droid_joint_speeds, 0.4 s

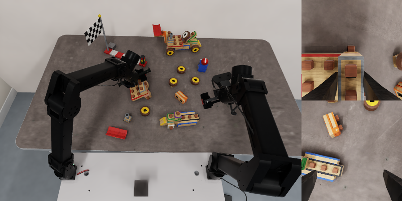R joints -8 66 57 -56 -15 -23, 270 -304 174, 43 19 -88, 32 -95 -5, 87. L joints -34 119 91 -31 3 -49, 427 13 83, 38 -33 -86, 18 -89 42, 31. Camera -142 -32 836, 52 -1 -86, 0 -100 1

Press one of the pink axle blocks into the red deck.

[-0.09, -0.17, -0.06, -0.11, 0.12, 0.07, 0.00, 0.00, 0.01, -0.03, 0.04, 0.00, 0.00, 1.00]
